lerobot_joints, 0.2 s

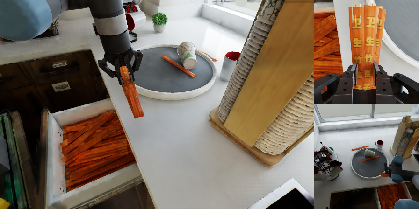R joints -211 -84 123 -135 -88 -104, 480 -126 112, 11 -2 -99, 95 -30 11, 22. Camera 284 -514 405, 47 55 -69, 77 -63 2
{"j1.pos": -211.4, "j2.pos": -83.7, "j3.pos": 122.7, "j4.pos": -134.8, "j5.pos": -88.0, "j6.pos": -103.6, "grip.pos": 26}

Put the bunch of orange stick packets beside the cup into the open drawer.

{"j1.pos": -215.5, "j2.pos": -90.3, "j3.pos": 134.2, "j4.pos": -136.9, "j5.pos": -89.1, "j6.pos": -110.4, "grip.pos": 0}
